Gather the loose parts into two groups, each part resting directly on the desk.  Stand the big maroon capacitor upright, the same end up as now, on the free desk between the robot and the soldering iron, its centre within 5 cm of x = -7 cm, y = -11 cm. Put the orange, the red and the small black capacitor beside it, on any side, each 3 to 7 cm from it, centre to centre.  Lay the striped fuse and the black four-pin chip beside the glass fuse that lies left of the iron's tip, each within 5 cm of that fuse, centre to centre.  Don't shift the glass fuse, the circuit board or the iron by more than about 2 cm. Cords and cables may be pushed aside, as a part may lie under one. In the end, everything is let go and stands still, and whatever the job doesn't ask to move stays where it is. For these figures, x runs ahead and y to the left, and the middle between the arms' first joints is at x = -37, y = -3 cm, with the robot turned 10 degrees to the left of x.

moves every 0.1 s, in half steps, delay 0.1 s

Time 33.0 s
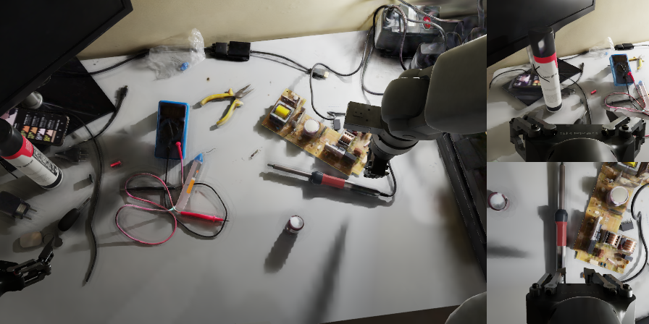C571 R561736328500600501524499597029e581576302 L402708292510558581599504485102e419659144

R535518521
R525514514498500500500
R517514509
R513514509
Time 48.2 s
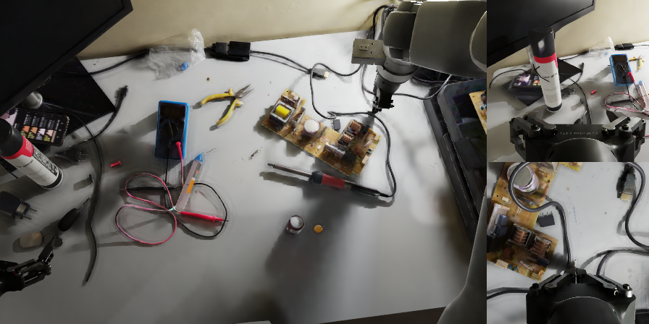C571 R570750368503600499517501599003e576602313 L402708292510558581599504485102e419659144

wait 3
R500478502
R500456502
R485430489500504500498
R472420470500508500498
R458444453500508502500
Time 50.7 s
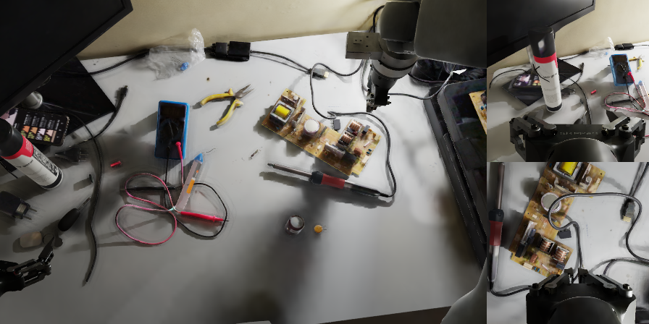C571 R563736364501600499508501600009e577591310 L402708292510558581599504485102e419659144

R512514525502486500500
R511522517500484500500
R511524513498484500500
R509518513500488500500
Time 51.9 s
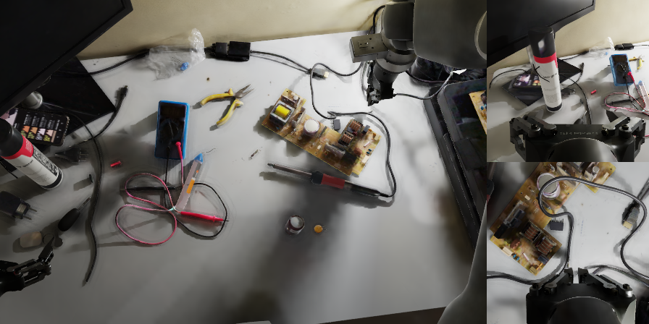C571 R566743370500600500488500599009e575599313 L402708292510558581599504485102e419659144

hold
hold
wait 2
R504504498500496500500
R504510498500494500500
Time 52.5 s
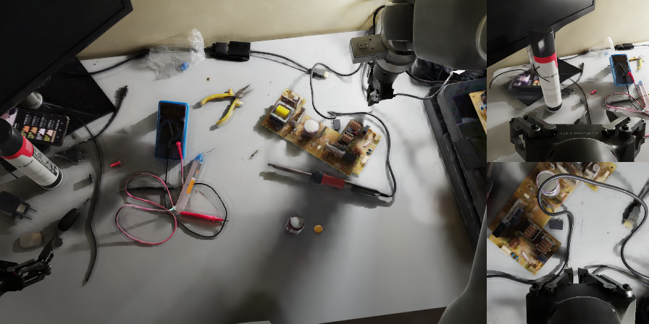C571 R566744370500600500487500599009e576600313 L402708292510558581599504485102e419659144

R504512498500492500500
R504508498
R504508500
R502510500500496500500
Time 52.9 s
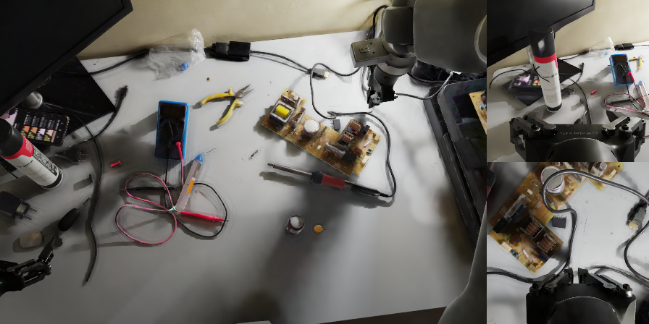C571 R566745369500600500484500599009e576601313 L402708292510558581599504485102e419659144

R502514498500494500500
R502510500
R500504496
R501502492
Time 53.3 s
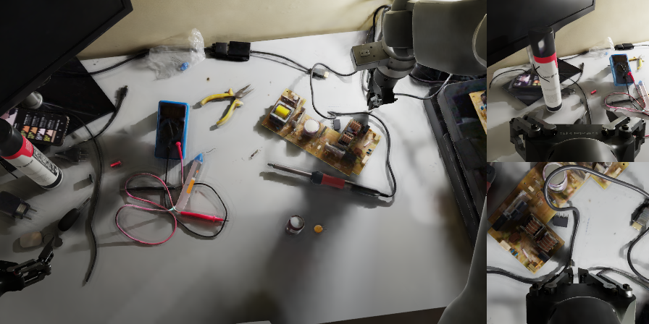C571 R567747369499600500482500598009e576602313 L402708292510558581599504485102e419659144

R501502492
R501504492
R502508494
R502510494
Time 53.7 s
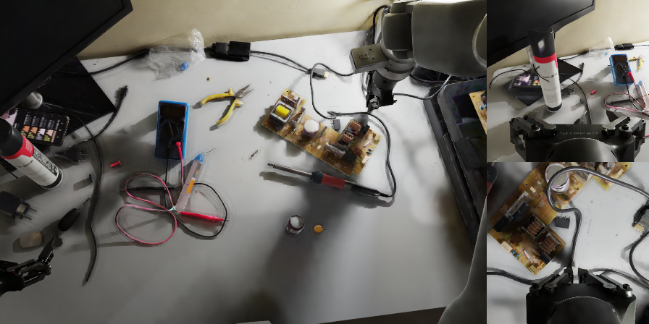C571 R566748368499600500481500598009e576602313 L402708292510558581599504485102e419659144

R502510496
R502510498
R502508500
R502508500
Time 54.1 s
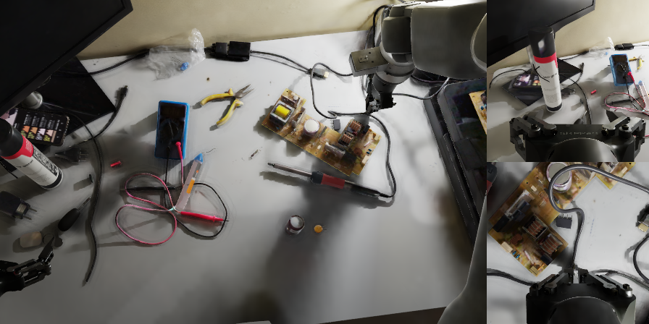C571 R566749367499600500482500598009e576603314 L402708292510558581599504485102e419659144

R500510500
R500500500
R500500500
hold
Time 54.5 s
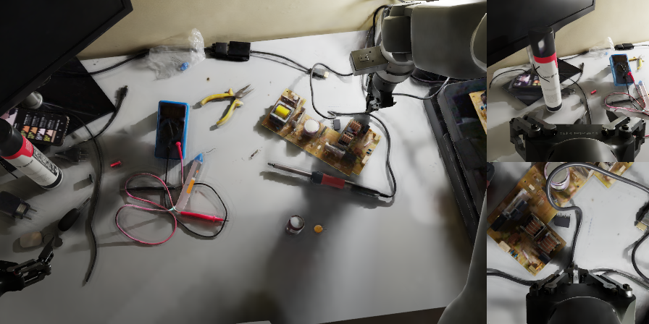C571 R567749368500600500482500598009e576604314 L402708292510558581599504485102e419659144

hold
R500502498500500500491
R500502498500500500491
hold
hold
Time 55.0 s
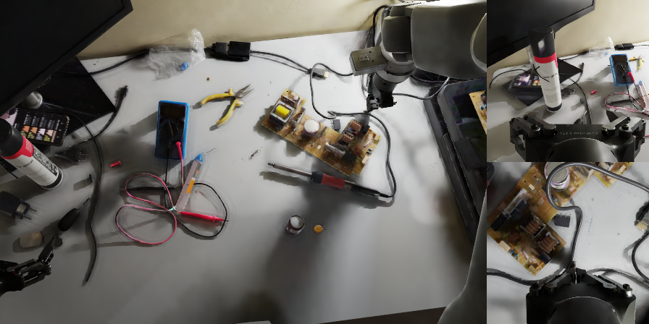C571 R567749368500600500482500598003e576603314 L402708292510558581599504485102e419659144

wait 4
R498498502
R498494504
R500486506
R501480510
R501474510
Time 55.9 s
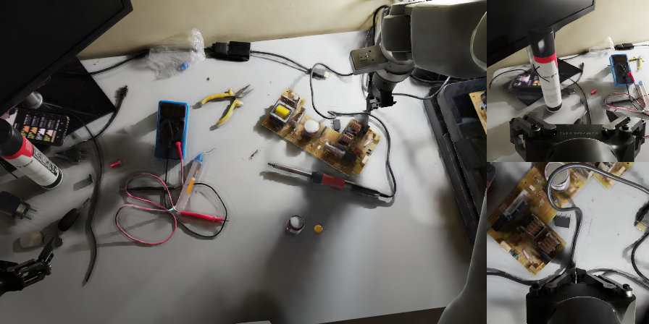C571 R566748369499600500482500598003e576602314 L402708292510558581599504485102e419659144

R501470508
R502464504
R504464500
R504476498
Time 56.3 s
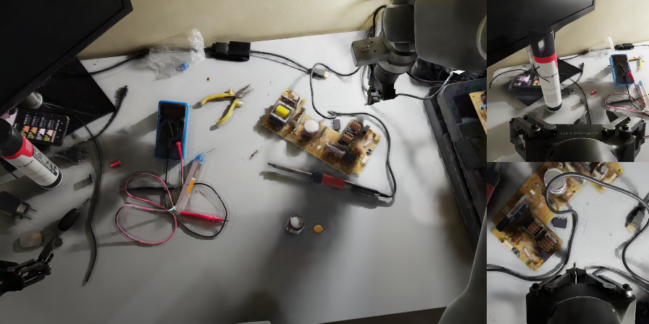C571 R566742369499600500481500598003e576599313 L402708292510558581599504485102e419659144

R506490498
R506498498
R506498500
R506498500
